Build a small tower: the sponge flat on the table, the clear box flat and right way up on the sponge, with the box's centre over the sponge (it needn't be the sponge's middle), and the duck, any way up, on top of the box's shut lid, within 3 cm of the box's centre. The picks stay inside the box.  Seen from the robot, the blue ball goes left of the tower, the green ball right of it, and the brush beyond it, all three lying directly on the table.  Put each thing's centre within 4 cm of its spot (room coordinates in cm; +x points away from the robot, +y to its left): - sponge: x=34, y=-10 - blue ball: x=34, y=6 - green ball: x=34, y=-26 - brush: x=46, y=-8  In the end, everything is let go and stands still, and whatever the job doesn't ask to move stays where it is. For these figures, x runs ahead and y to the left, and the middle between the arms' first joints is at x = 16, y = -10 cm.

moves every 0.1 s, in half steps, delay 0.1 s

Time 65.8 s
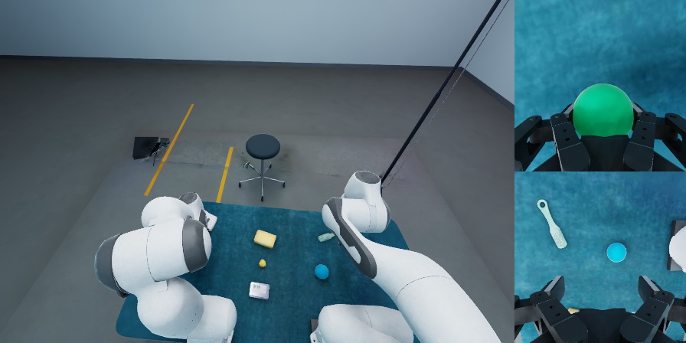C548 R585707352501600495493495400085e578619237 L436758373501600500469500405048e450612295

hold
hold
hold
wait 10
L498500504
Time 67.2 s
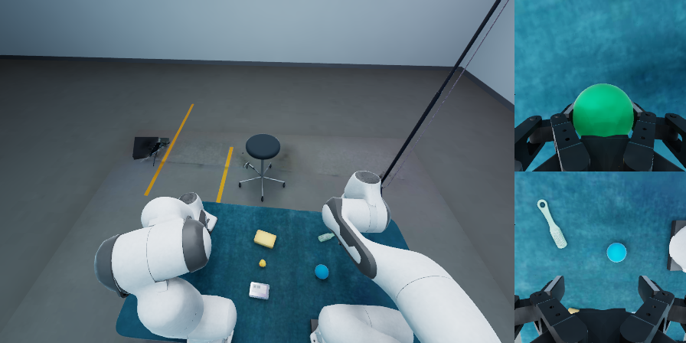C548 R585707352501600495493495400085e578619237 L436759372501600500469500405047e450612295

L498498504
L498498504
L498498504
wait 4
L525502488
L551502478
L597504459
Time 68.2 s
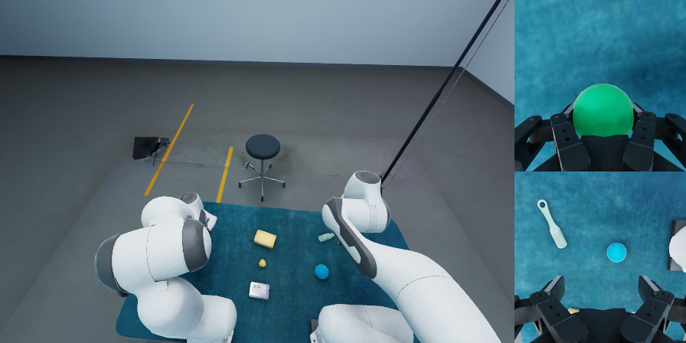C548 R585707352501600495493495400085e578619237 L436759372500600500469500405047e450612295

L638502442
L667498428
L679494419
L678490415506498498490
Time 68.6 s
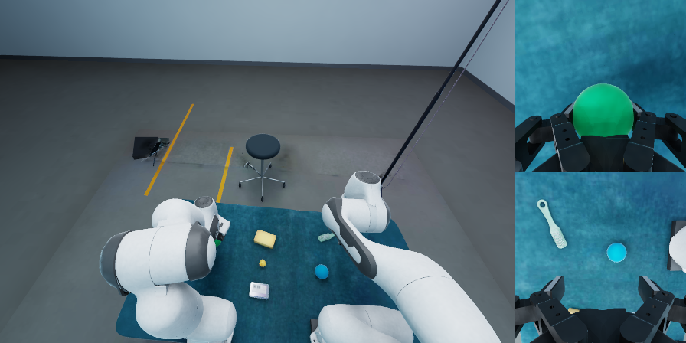C548 R585707352501600495493495400085e578619237 L454761366500600497468497405047e453612293

L676490413506496498490
L672490414506496498490
L670492414506494498490
L668494416506494498490
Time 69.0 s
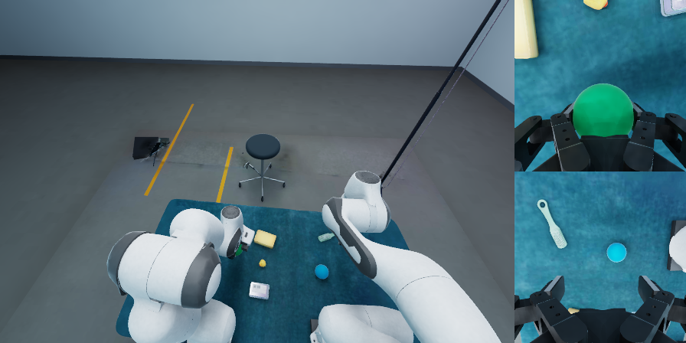C548 R585707352501600495493495400085e578619237 L480761355499600498467498406047e458611287

L666496416506494498490
L664498416504494498490
L667500420502494496490
L669502424502494496490
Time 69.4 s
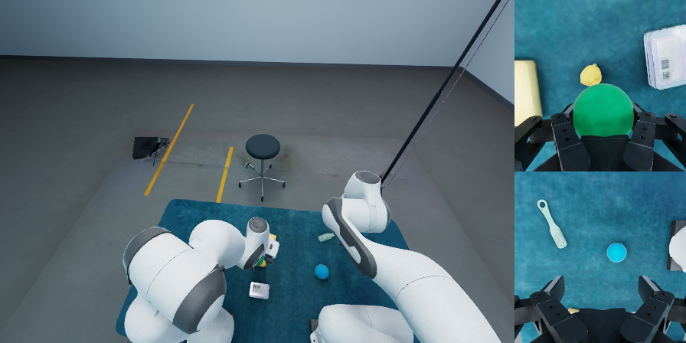C548 R585707352501600495493495400085e578619237 L505761343499600500467500406047e463611284

L673506426500494496490
L675512423498494498490
L675518423
L673532424496496500490
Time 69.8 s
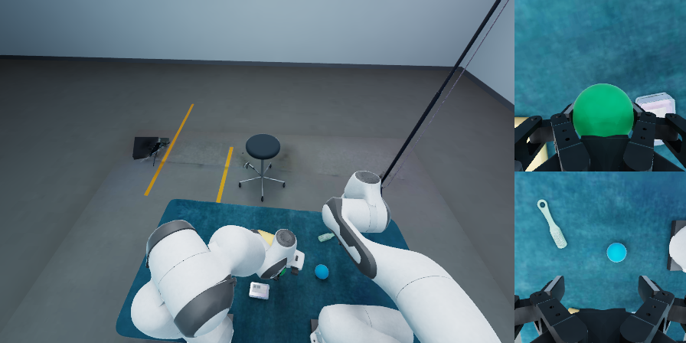C548 R585707352501600495493495400085e578619237 L530760333501600502467502406047e469613287

L669544424494494500490
L636562438494494500490
L607576450492494503490
L562574472494494502490
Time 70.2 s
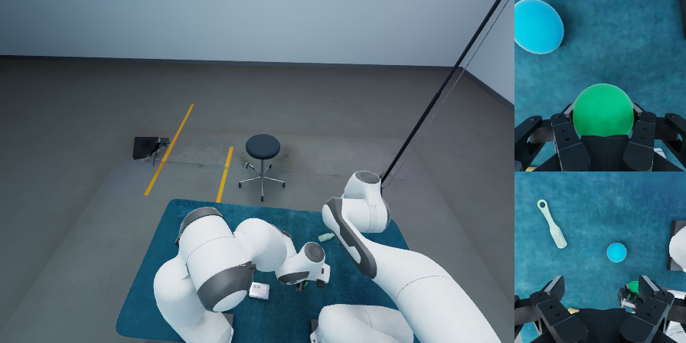C548 R585707352501600495493495400085e578619237 L553765323502600502467503406047e480617297

L535568487496494502490
L518550497
L512534497
L510518497
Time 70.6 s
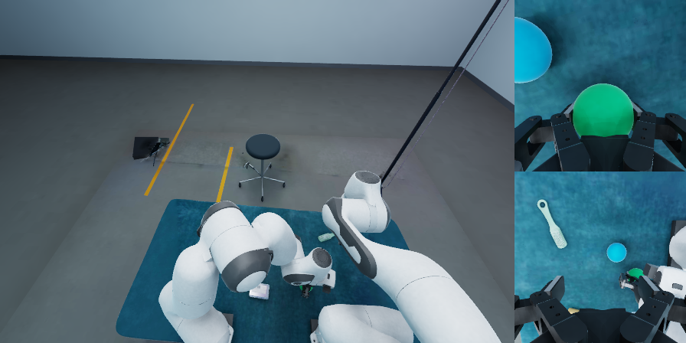C548 R585707352501600495493495400085e578619237 L558774321500600500468500405047e488623305

L510506495
R500524496496488504500 L510500493
R499546492491476509500 L510498493
R499588484483456517500 L510500493502498498537
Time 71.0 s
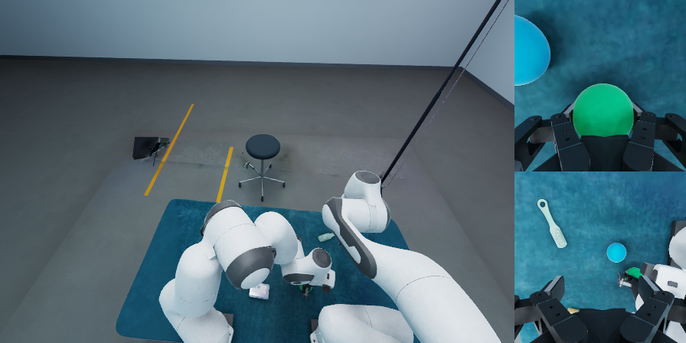C548 R585708352501600494495494400085e578618238 L558776321499600500468499405047e490624307

R497622480478442524500 L508502493502498498537
R495648480476432532500 L506502496500498498537
R494660478476428536500 L504502496500498498530
R492664478477426540500 L500476498500498500521
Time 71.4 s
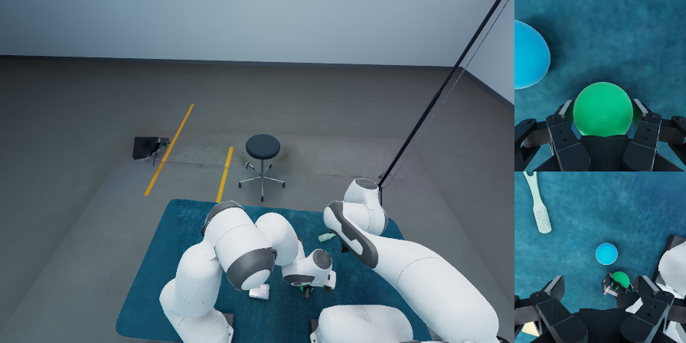C548 R585723348493598484524486404085e582615247 L559776320500600500468500405068e490624306

R492664478479426544500 L498450498500498500513
R490662479481428545500 L464418495501494508500
R492660478483428547500 L425392491503492518500
R493642480488446535500 L369398489506490528500
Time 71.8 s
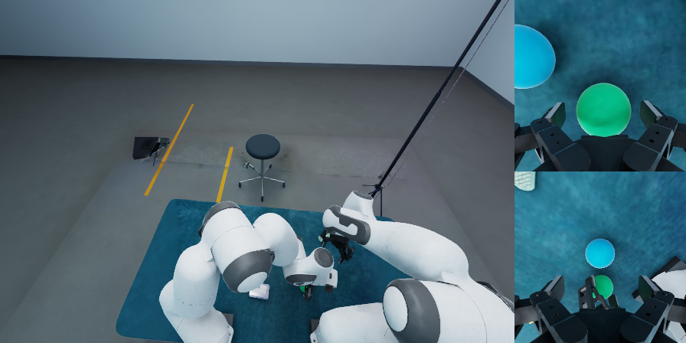C548 R584745343481593469561487422085e586611268 L559772320499600499471499404085e487622303

R493624484492464523500 L326416484508488533500
R496582496495480510500 L300448480511488535500
R498548502496490506500 L288472479511486535500
R501522510500494504500 L294500479511486535500
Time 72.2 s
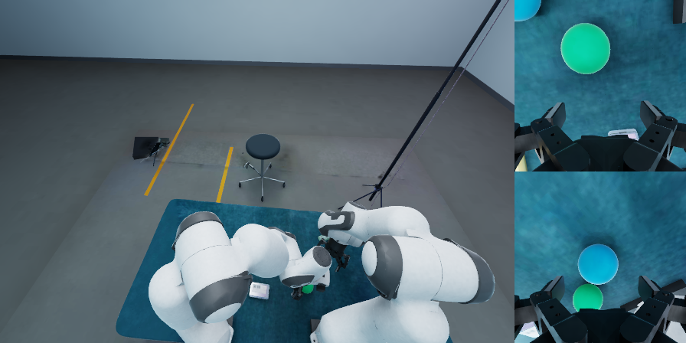C548 R582761339477589461575491435085e584612288 L540762319484599502477498403085e476615291

R501510512 L302520480511484535500
R499506510 L343542487510488525500
R499508508 L381556494507492520500
R498508506 L428544497505494510500
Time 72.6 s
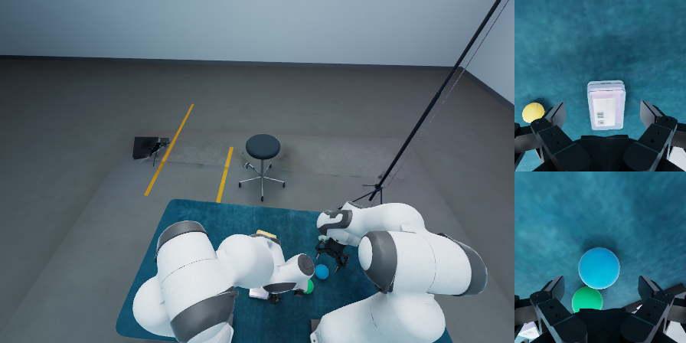C548 R582762339476589461577492436085e583613291 L515766316468595505484499401085e470612285

R500508504 L464530495500496504500
R500506502 L485516493
L492508495
L494504494
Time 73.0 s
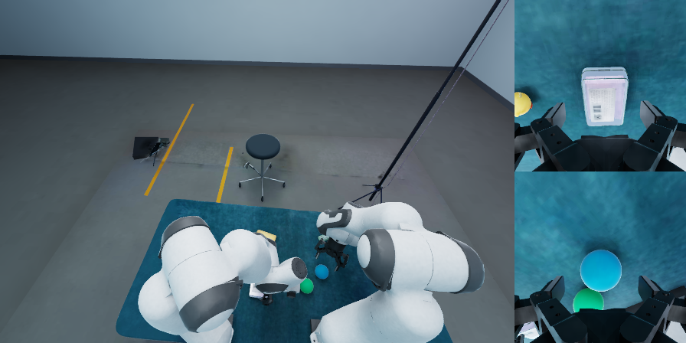C548 R582763340476589461577493436085e583613292 L509770317466594505485500401085e472613288

L494502496
L494502496
L492502497
L494502496
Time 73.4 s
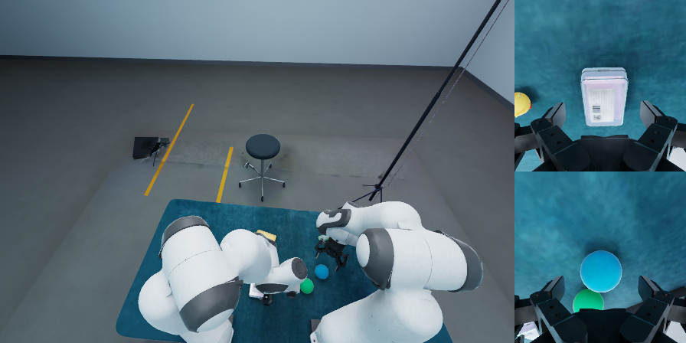C548 R582763340476589461577493437085e583613293 L509770316466594505485500401085e472613288

L496502498
hold
hold
hold
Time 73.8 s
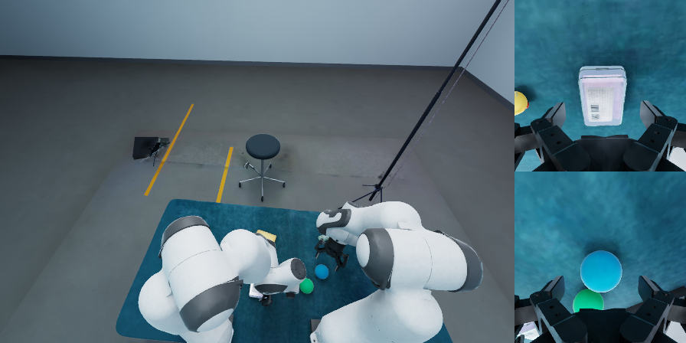C548 R582763340476589461577493437085e583613293 L508770316466594505486500401085e472613288

hold
R493522488 L494516500
R486544477 L490534501
R482564467 L486542499
R479574459 L486544497
R483566463 L490536499
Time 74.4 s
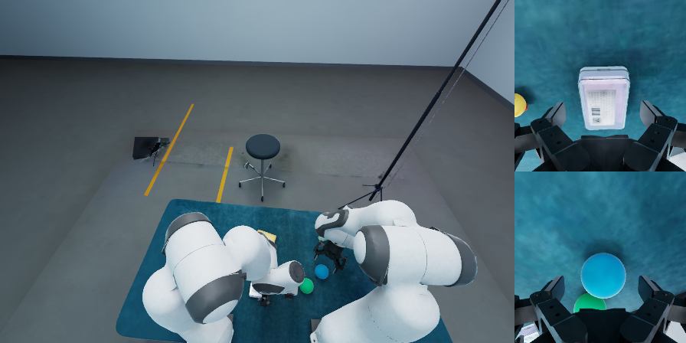C548 R581768339475589462576494435085e582614296 L507774316466594507484502401085e474614292

R486554471 L492528501
R491538481 L498518504
R491528487 L503510508
R493518490 L505506510
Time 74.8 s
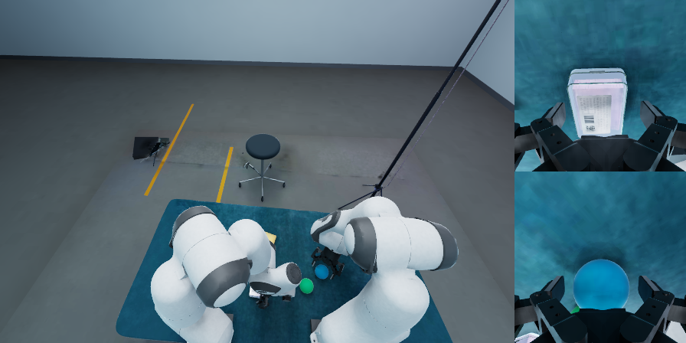C548 R579775335475589461576493436085e580617303 L505777315466594505485500401085e476616297

R493512492 L505502512
R494504494500498498460 L505502512
R496500496500498498460 L505502510
R496500496500500500460 L505502508500500500460
